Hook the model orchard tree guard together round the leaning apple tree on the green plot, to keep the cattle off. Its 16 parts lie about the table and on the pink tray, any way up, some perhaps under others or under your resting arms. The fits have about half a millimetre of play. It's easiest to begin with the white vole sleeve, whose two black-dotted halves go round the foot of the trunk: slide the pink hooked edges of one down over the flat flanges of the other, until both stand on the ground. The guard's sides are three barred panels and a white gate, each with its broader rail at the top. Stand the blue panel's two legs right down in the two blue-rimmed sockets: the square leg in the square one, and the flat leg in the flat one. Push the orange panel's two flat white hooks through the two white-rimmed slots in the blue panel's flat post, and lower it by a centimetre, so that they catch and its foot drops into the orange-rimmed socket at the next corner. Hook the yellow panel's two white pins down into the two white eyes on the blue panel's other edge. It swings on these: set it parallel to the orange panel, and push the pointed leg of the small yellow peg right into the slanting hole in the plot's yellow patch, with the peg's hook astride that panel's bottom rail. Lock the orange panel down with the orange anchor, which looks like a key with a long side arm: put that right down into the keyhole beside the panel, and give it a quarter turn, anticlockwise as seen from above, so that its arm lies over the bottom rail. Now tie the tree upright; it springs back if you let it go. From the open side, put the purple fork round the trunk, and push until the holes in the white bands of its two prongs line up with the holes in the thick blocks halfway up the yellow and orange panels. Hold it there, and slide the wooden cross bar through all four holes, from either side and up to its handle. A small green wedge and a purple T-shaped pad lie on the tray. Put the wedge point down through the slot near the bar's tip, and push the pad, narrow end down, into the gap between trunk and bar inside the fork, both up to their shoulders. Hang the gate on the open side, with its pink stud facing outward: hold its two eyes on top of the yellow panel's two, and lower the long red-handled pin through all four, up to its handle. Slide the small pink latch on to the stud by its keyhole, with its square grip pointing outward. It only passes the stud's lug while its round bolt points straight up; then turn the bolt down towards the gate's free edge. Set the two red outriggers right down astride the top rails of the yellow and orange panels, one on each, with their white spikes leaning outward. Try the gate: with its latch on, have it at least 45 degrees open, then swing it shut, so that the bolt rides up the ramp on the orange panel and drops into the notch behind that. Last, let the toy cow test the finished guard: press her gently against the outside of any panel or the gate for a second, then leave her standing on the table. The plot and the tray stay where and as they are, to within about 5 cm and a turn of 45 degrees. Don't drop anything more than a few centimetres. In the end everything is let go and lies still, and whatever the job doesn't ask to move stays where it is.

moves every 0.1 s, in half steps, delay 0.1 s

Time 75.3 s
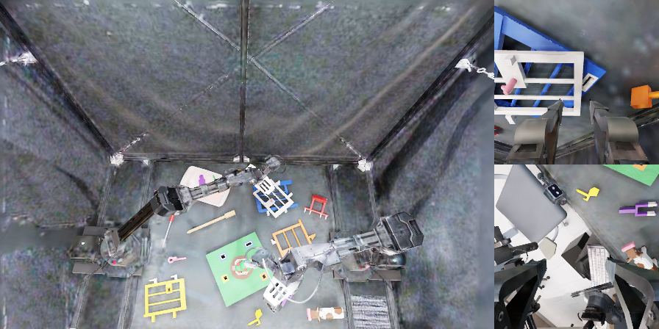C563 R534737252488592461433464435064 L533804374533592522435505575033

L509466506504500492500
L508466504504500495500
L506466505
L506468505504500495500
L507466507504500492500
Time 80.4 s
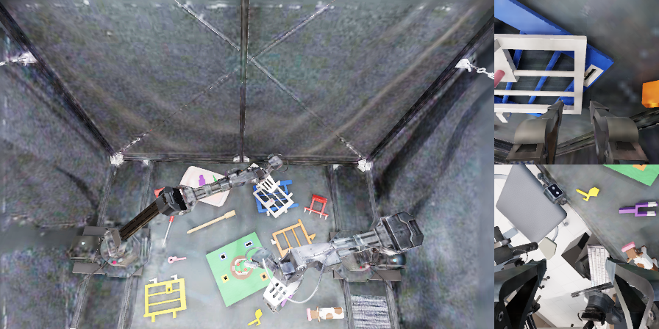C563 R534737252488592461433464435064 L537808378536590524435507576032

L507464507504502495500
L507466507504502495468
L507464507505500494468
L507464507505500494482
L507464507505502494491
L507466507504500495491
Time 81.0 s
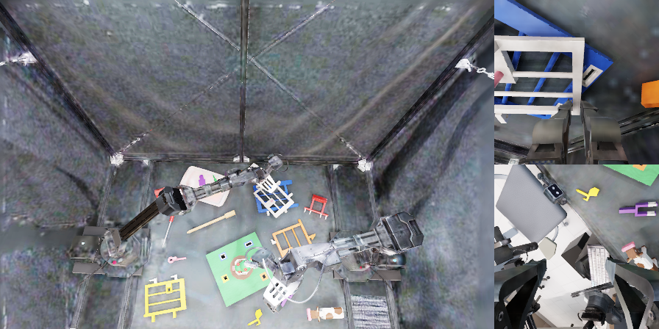C563 R534737252488592461433464435064 L537808378536590524435506576010

L507466507504500495491
L509464506504500495491
L507464507505502494491
L509464509504502492491
L509464509504500492491
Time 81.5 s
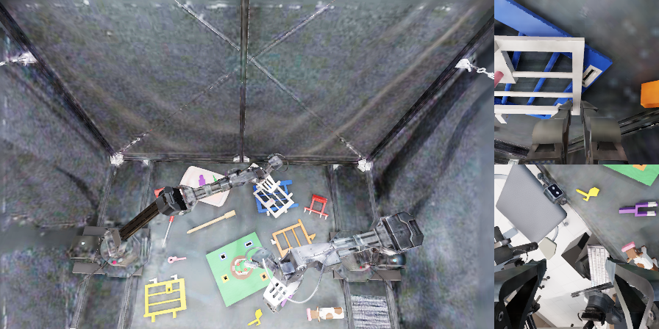C563 R534737252488592461433464435064 L537808378536590524435506576010

L506464505504500495491
L506464505504500495491
L506464505504502495491
L507464507504502495491
L507464507505500494491
L507464507505500494491
L509464506505502494491
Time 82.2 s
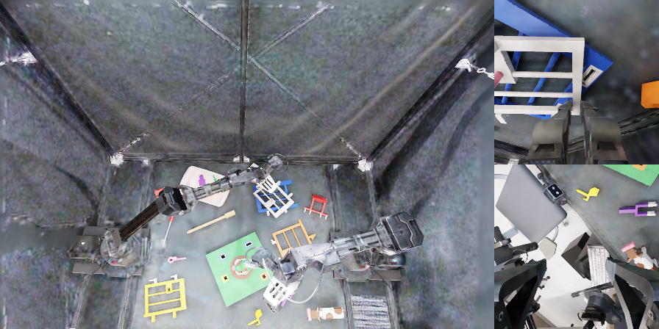C563 R534737252488592461433464435064 L537808378536590524435506576010

L506464505504500495491
L505464507504500495491
L507464507504500495491
L507464507504500495491
L507466507504502495491
L507464507505502494491
L509464509504500492491
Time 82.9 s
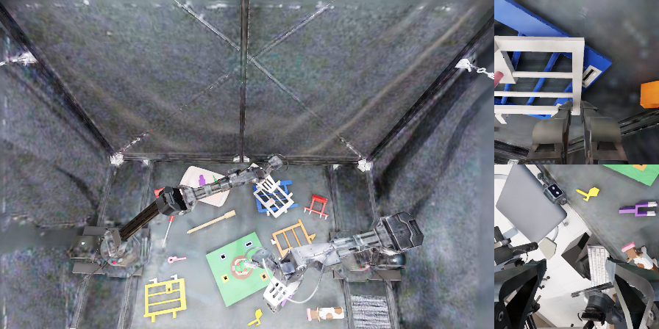C563 R534737252488592461433464435064 L537808378536590524435506575010

L509464506504502492491
L508464504504500495491
L508464504504502495491
L506464505504502495491
L507462507505500494491
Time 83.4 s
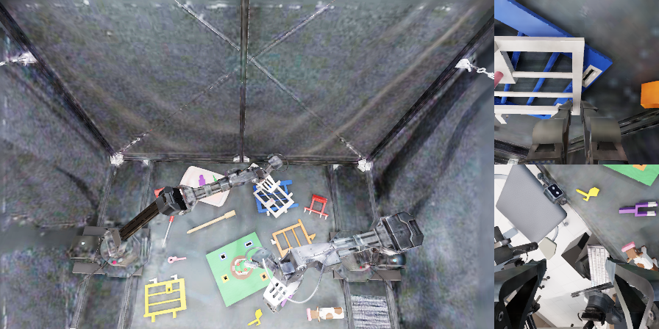C563 R534737252488592461433464435064 L537808378536590524435506575010

L509462506505502494491
L509464506504502495491
R498516518503510498500 L507440507504500495491
R497532541504520495500 L507418507505500494491
R500546559504528492500 L510394507506502491491
R503548566504532492500 L510372510506502488491
R506546560504528492500 L514360512507502485491
R508544556503526493500 L510348515510500483491
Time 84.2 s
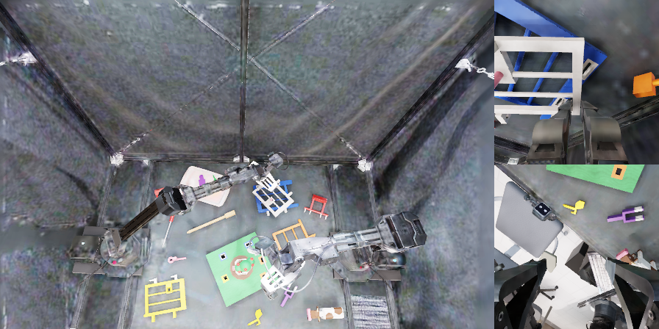C563 R534745262487593466421470446064 L536802378534591523434506575010

R510544555503528493500 L505346514510498480491
R510544555501528492500 L502344516512498479491
R508542553501528492500 L498342514512498479491
R510542552501530492500 L492346516512498479491
R511542549501530492500 L490346514512498479491
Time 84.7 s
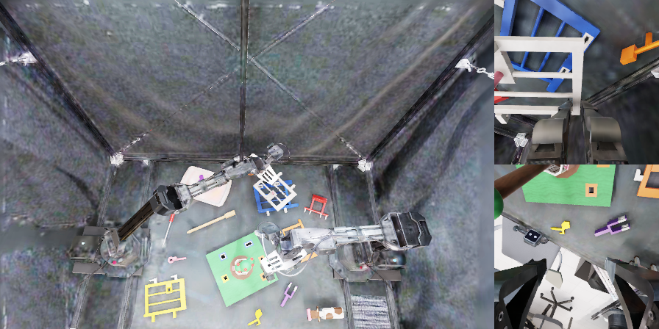C563 R536756274486595470409476466064 L536782380539588526434507575010

R511540546501528492500 L485348513512498479491
R509538547501528492500 L483352510513498481491
R511536546500528493500 L479354508513498481491
R511534543499530491474 L473362507512498482491
R510534542499530491474 L469364505510496480491
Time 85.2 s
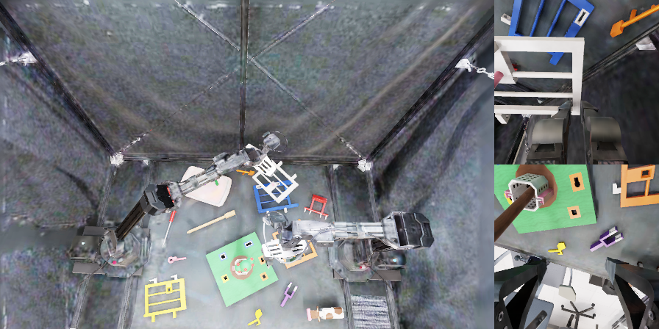C563 R538763283486595473403481484058 L533764381545584531434509574010

R511532539499528491485 L468368503512496482491
R511530539499528491500 L465366503513496481491
R510530537499530491500 L464366501510498480491
R511530536497530492500 L463370500510498480491
R510528535497528492500 L460374499510496480491
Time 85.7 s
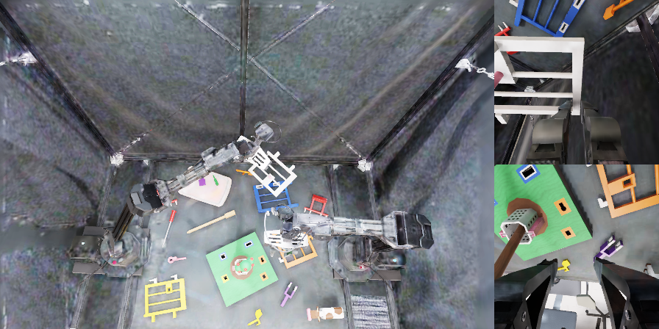C563 R539769291486596475401488507039 L528746382551578535433511573010

R508528536497528492500 L457376494512496482491
R509526533496528491500 L457378494512496482491
R508530536495534489500 L469406495510498486491
R507536541493540487500 L477434499507498490491
R507538544493542487500 L486456498504500492491
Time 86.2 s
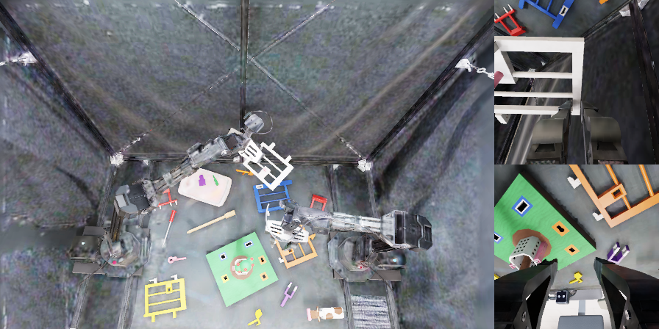C563 R540775300485596475406494533039 L522731382556573540432513572010

R507536544491542487500 L489458495504500492491
R506534543491542487500 L489456498504500492491
R504532544491542487500 L489454498506500491491
R503530542491544487500 L489454498506500491491
R503528542490544490500 L490454497506500491491
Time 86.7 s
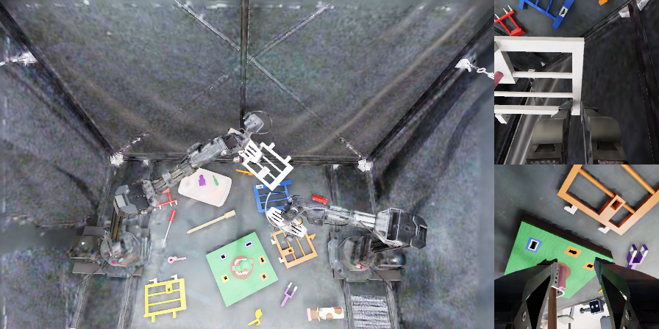C563 R540780310484595474422504562039 L522731382556573539432513572010

R502528540490542490500 L490452497506500491491
R502528540489542488500 L488454497505500494491
R501528543489542488500 L489454498505500494491
R501526543489542488500 L489454498505500494491
R501524549490542490500 L490452500506500491491
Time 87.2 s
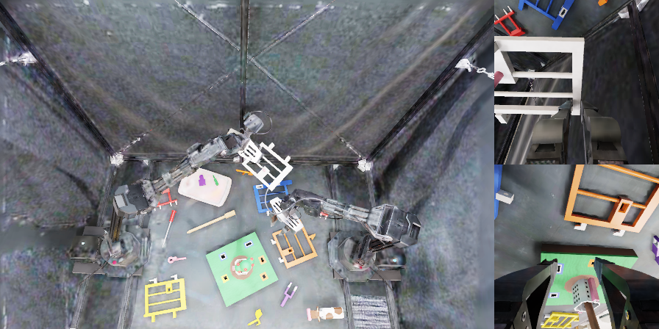C563 R541785318483595473444513582039 L521732382555573539432513572010

R499524550490542490500 L492452499506500491491
R501524553492544489500 L492452499506500491491
R502524555493544490500 L492452499506500491491
R507528559495542489500 L492452499506500491491
R511530561495542486500 L492452499506500491491
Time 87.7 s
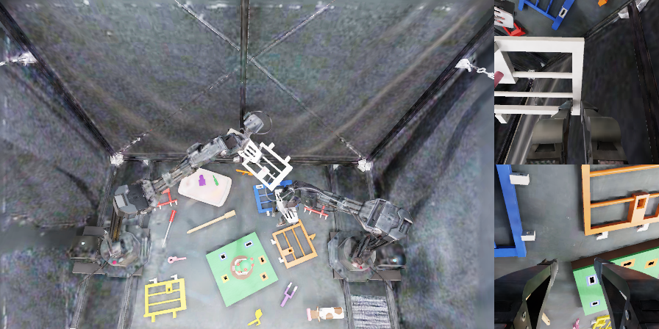C563 R541791329482594473475522594039 L522732382556573539432513572010

R516532560501534484500 L492452499506500491491
R518530556507524485500 L492452499506500491491
R517528547508516487500 L492452499506500491491
R514522540506512488500 L492452499506500491491
R509512526504508492500 L492452499506500491491
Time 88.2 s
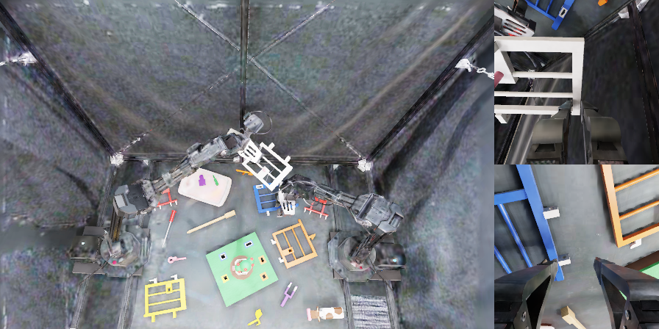C563 R545797341486597478498521598039 L522732382556573539432513572010

R508510521509500491500 L492452499506500491491
R510510520511494492500 L492458499505500494491
R508510519513490491500 L494472499
R506510515511490492500 L498484501
R503508510509490491500 L500488500
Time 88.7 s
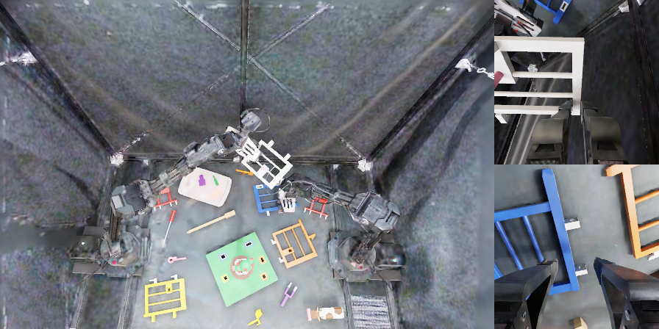C563 R547800346493599486497514599039 L521727381558571541432513572010

R501504512513484491500 L500492500
R501504512519476489500 L500492500
R499502508516478491500 L500494500
R498500504508486494500 L500494500
R497500502503494498500 L500494500
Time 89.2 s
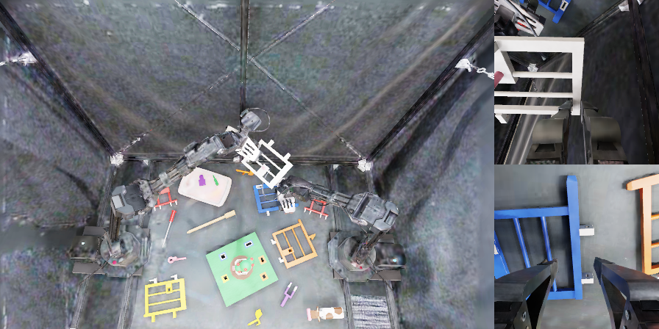C563 R548801349500600495486505599039 L521727381558571541432513572010

L500494500
L500494500
L500494500
L500494500
L499492498
L499494498
L499494498
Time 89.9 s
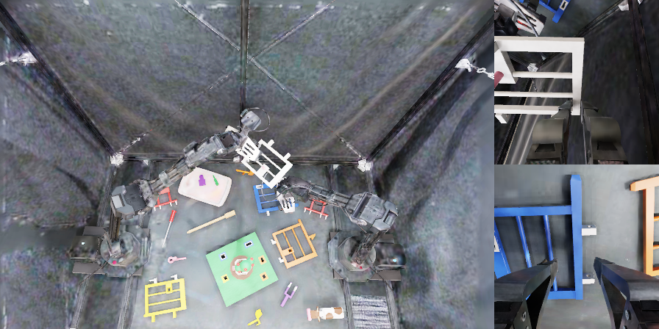C563 R548801349500600495485504599039 L521726382558571541432513572010

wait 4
R500506500
R499512498
R499512498
R500514497
R505518497
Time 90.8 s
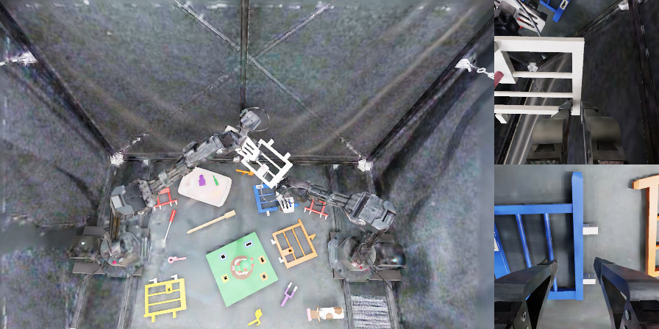C563 R547802349500600496485504599039 L520726381558570541432513572010

R507516495
R508518494
R508520494
R508520494
R508520494
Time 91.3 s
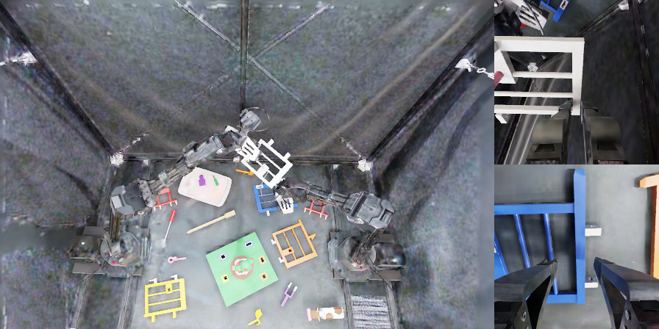C563 R547804349499600496485504599039 L520726381558570541432513572010

R508522494
R509520491
R509518491
R509520491
R508520494
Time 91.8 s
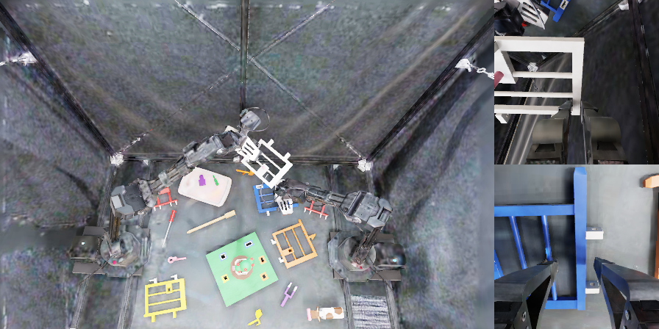C563 R547807349499600496485503599039 L520726381558570541432513572010

R510518493
R510514493
R508510494
R508508494
R508508494
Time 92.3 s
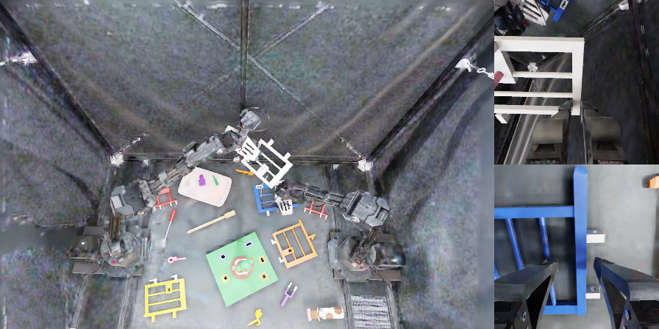C563 R547809349500600496485504599039 L520726381558570541432513572010

R508506494
R508506494
R508506494
R508506494
R508506494
R508506494
R508506494
R507504495
R505502497
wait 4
R502500499500500500462
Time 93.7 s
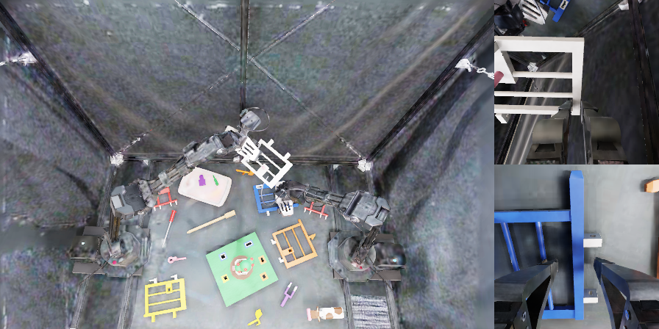C563 R548810348500600496485504599039 L520726381558570541432513572010

R500500500500498500462
R498498501500500500477
R498498501500500500489
R498498501500500500489
R498500501500500500489
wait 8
R500476500
R500454500
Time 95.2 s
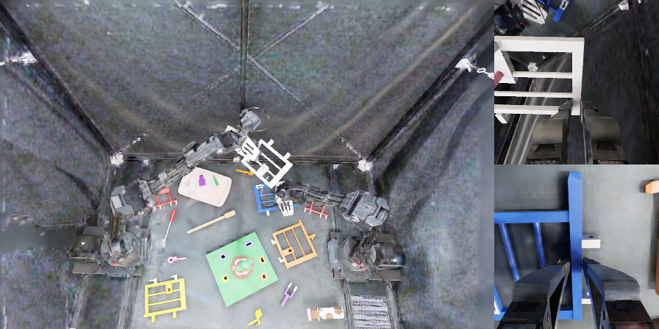C563 R548809348501600495484505599012 L520726381558570541432513572010

R510432510 L487512499497502507491
R518418522500500507490 L470526499495504513491
R520426525500502507490 L468532496493504515491
R524426510497506512490 L457548499490502520491
R523424488493506517490 L449562497489502525491
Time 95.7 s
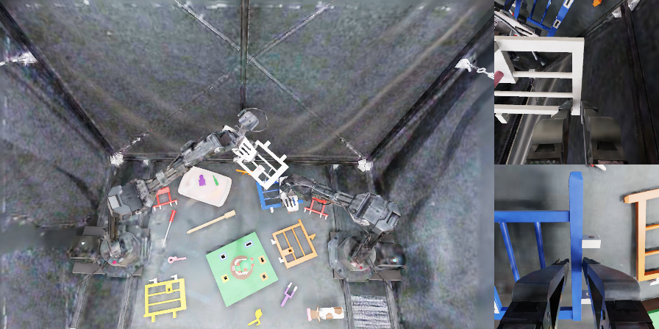C563 R552796349500600492483508598012 L516728381554575538433510574010

R525424477492504520490 L448566496488504528491
R526436461488504521490 L447572498490500527491
R524444448486504522490 L448580500491498526491
R520448446486504522490 L451582501491496526491
R514450443487502524490 L460584506495494523491
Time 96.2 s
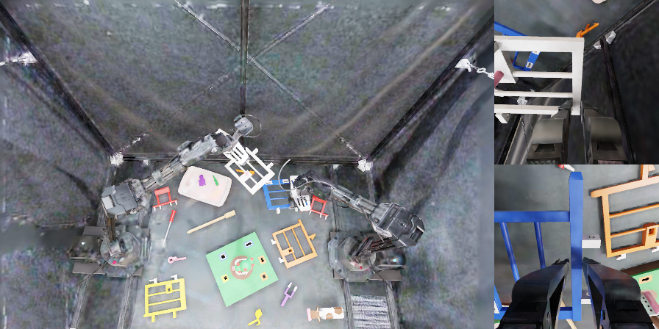C563 R556781340483597484483513598012 L505742381540586533432503573010

R508452445487504527490 L464590508499492523491
R503458446487504527490 L468590510500490520491
R495456455490504527490 L481590504499494516491
R485454462491504529490 L491594501499496513491
R480454465491506526490 L499598498500498510491
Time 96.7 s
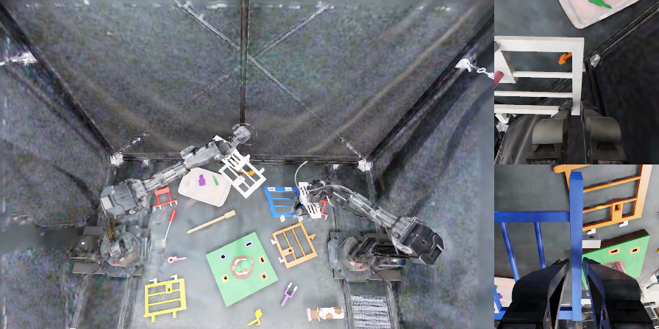C563 R555771328464590477480517596012 L499757383528589536429494570010

R473450473493508527490 L507604490497502507491
R465448478493508527490 L516612484496504505491
R462446481493508527490 L519614479495506506491
R453442487494508526490 L523612474493508505491
R446434490494508526490 L524612468493508500491
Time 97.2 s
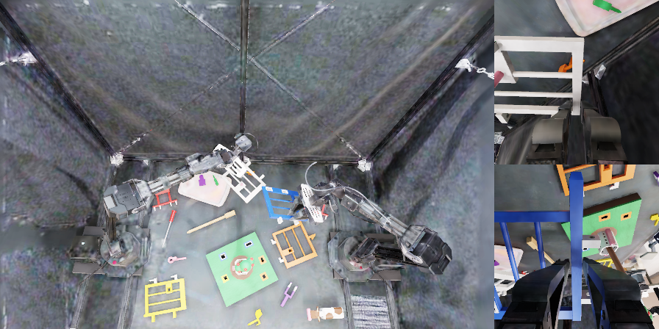C563 R550761323448582475481518597012 L502771383529589536430494571010

R444430494495508528490 L524610468492508499491
R442426498495508528490 L524610465492506499491
R441426500494508526490 L526608464493506500491
R443430499495508523490 L525602463493506500491
R460450502494506516490 L514582468494504502491
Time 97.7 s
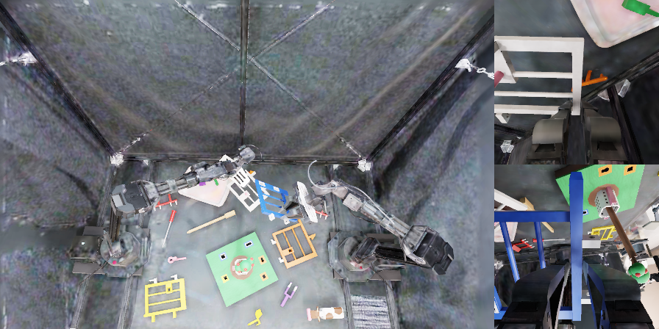C563 R538746321432569475483518597012 L508789378536587532434499575010

R464456501495506513490 L516570474492502503491
R466460504495506513490 L518562477493502505491
R467462502495504513490 L522558479493502505491
R472466503495504511490 L523548481
R475470503497504510490 L521540485
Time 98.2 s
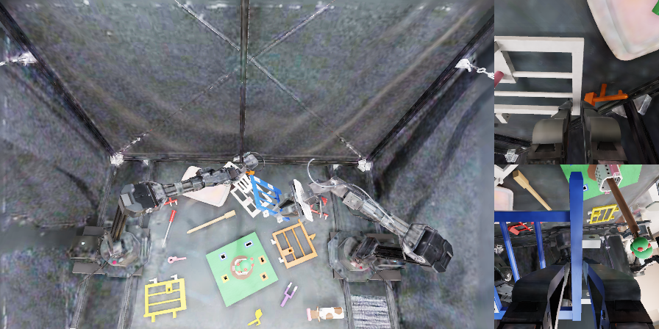C563 R533739321427563475484519597012 L512797376536588530435501576010

R478474504496504508490 L518536484
R480476502497504507490 L517534486
R480476502497502507490 L515532487498502501491
R481476504499502508490 L514534485
R482478503497502507490 L514532485
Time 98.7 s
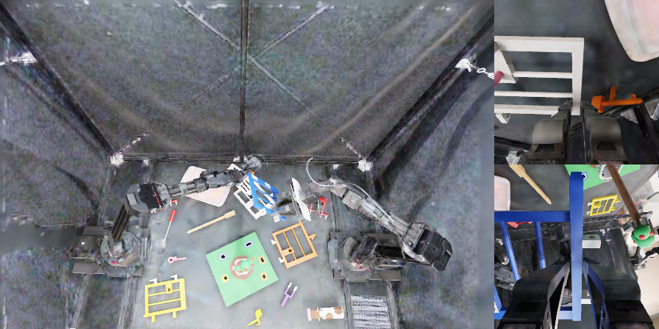C563 R530735321424560475484520597012 L515800375537588530435502576010

R485482503497504507490 L508528487
R488486504 L505526487
R491490504 L503524488
R492492503 L503522490
R492492503 L502522489
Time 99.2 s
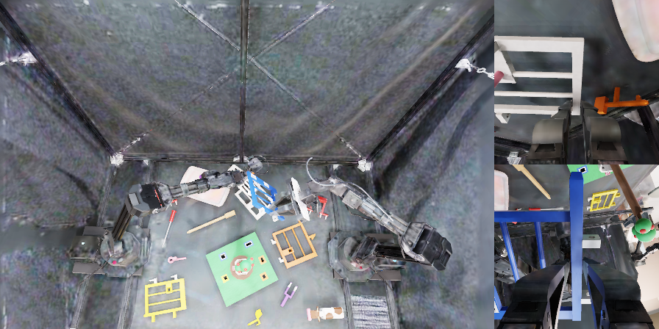C563 R529734321423559476485520597012 L516801375538588530435502576010

R492492503 L502524489
R492492503 L502524489
R492492503 L502524489
R492492503 L500524490
R492492503 L502522489
R492492503 L501516492
R492492503 L501514492
R492492503 L500514493
R492492503 L500514493
R492492503 L500514493
R492492503 L500514493
R492492503 L500514493
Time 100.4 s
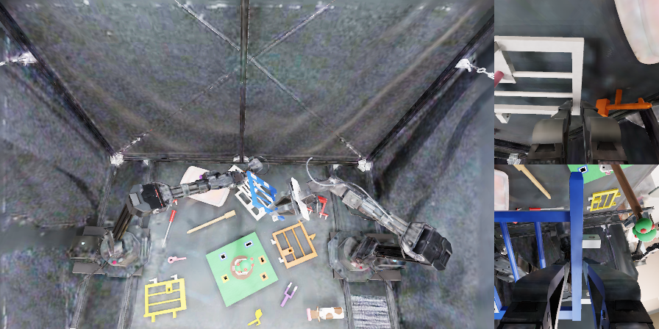C563 R529734321423559476485520597012 L516802374537588529435502576010

R492492503 L500512493
R492492503 L501508494
R492492503 L500506497
R492492503
R492492503
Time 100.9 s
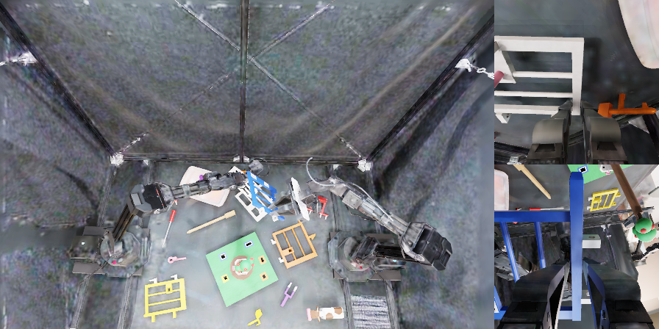C563 R529734321423559476485520597012 L516803373536589529435502576010

R492492503
R492492503
R494494502
R497496502
R497496502
R498496501
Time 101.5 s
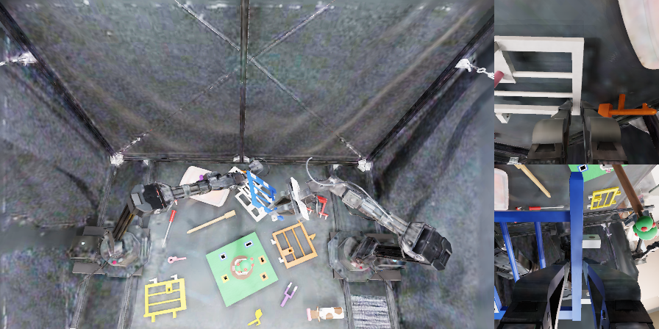C563 R528734321422558476485521597012 L516804373536589529435502576010

R498496501
R498496501
R498496501
R498496501
R497496502
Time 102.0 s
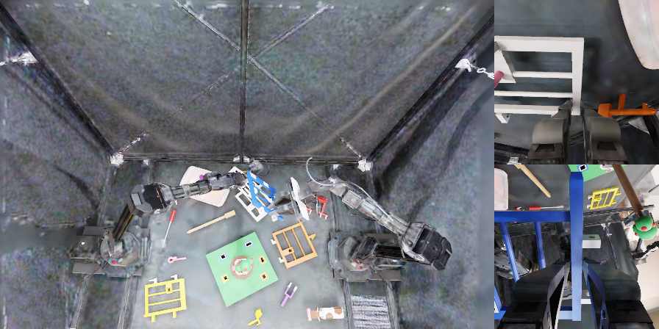C563 R528734321422558476485521597012 L516804373536589529435502576010

R498496501
hold
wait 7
L500504500
L502508499497500500491
L502510499
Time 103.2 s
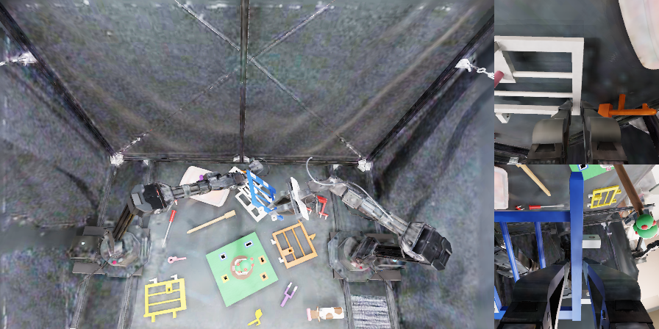C563 R528733321422558476485521597012 L516804373536589528435502576010

L500510500
L500512503
L500516503
L497518502
L497518502
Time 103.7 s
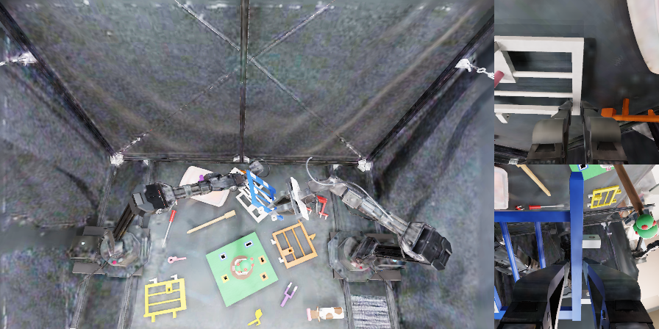C563 R528733321422558476485521597012 L517806373537589528435503576010

L494520502
L493518500
L493516500
L490520500
L490520500
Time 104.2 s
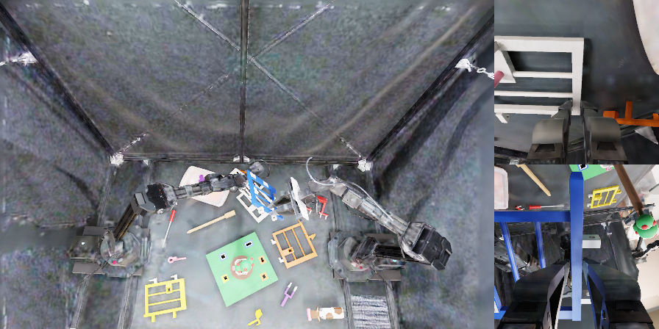C563 R528733321422558476485521597012 L518808373538588528436503577010

L490520500
L489518498
L489514498
L487514499
L487516499
L487516499
L487516499
L487516499
L487514499
L487516499
L487514499
L500500500500500500491
